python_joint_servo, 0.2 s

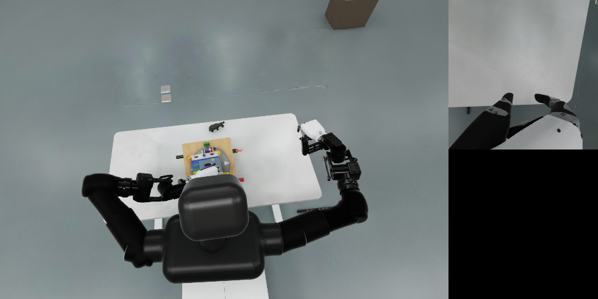R joints 49 -68 30 67 -98 5 22, 489 -446 174, 28 23 -93, 94 15 32, 30, tips -3 141 199, -3 174 212, -20 118 166, -41 123 160, -62 131 156. L joints -101 39 23 -126 137 -7 19, 325 2 152, 55 -16 -82, -10 -99 12, 25, tips 13 119 201, 14 165 216, 27 115 170, 49 119 164, 70 124 158. Camera -108 -35 1151, 49 -3 -87, -8 -100 -1
right.servo_j([0.859, -1.185, 0.526, 1.171, -1.715, 0.087, 0.384])
right.gripper.move(0.030)
right.move_thumb(-0.003, 0.141, 0.199)
right.move_index(-0.003, 0.174, 0.212)
right.move_middle(-0.020, 0.118, 0.166)
right.move_ring(-0.041, 0.123, 0.160)
right.move_little(-0.062, 0.131, 0.156)
left.servo_j([-1.758, 0.676, 0.402, -2.194, 2.392, -0.128, 0.325])
left.gripper.move(0.025)
left.move_thumb(0.013, 0.119, 0.201)
left.move_index(0.014, 0.165, 0.216)
left.move_middle(0.027, 0.115, 0.170)
left.move_ring(0.049, 0.119, 0.164)
left.move_little(0.070, 0.124, 0.158)

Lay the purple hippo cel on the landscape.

right.gripper.move(0.029)
right.move_index(-0.002, 0.174, 0.211)
right.move_middle(-0.019, 0.118, 0.166)
left.servo_j([-1.768, 0.645, 0.452, -2.198, 2.410, -0.122, 0.381])
left.gripper.move(0.000)
